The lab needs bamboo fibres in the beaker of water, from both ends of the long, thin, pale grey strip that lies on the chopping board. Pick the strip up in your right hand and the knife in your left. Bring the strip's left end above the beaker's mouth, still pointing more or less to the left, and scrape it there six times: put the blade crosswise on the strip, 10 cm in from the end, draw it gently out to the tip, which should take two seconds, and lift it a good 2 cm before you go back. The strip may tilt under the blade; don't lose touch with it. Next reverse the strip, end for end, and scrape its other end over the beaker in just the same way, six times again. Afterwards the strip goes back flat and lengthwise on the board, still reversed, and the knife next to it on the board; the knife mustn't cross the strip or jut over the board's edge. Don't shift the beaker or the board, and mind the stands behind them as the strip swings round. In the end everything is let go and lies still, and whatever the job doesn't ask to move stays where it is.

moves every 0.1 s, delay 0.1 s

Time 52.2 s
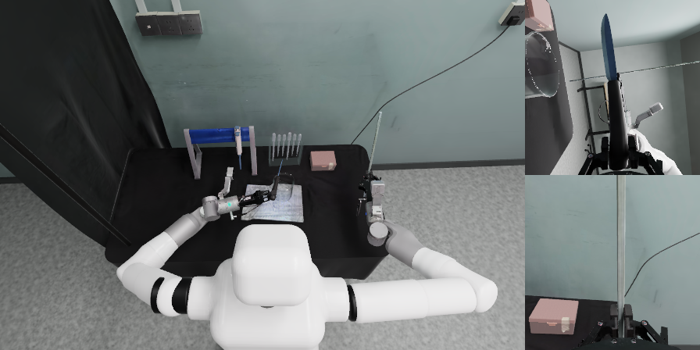C557 R605746409509500600599492491008e632702287 L511751387597499524502401489024e396741311

R498500500504499548500
R497500499503499546500
R497500499503499543500
R498498499503500539500
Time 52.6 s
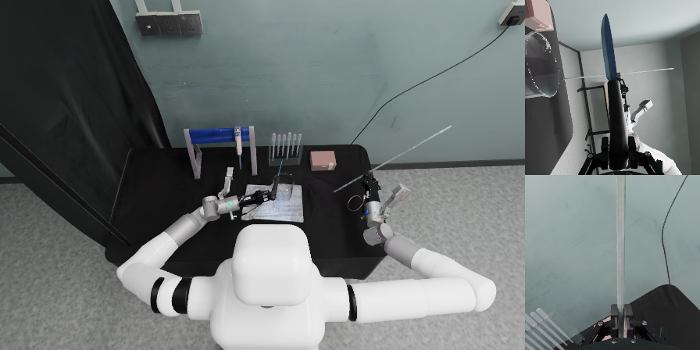C557 R605747409509500600581558493008e631702288 L511751387597499524502401489024e396741311

R498499500503500537500
R483506501502499526500
R471513501501499517500
R471518499500499513500
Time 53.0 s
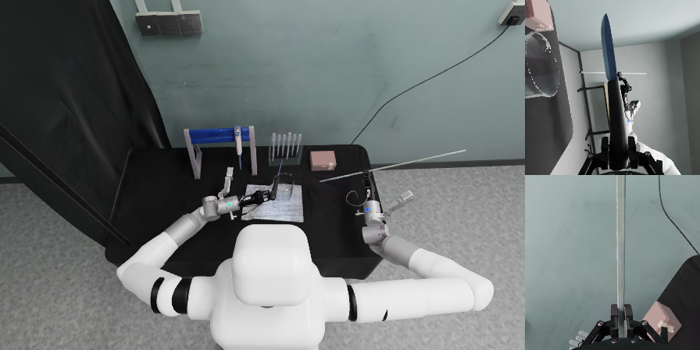C557 R602746410509498600548588497008e631705288 L511751387597499524502401489024e396741311

R472522498499500514500
R470521499500500515500
R475517499500500513500
R476516500500500512500
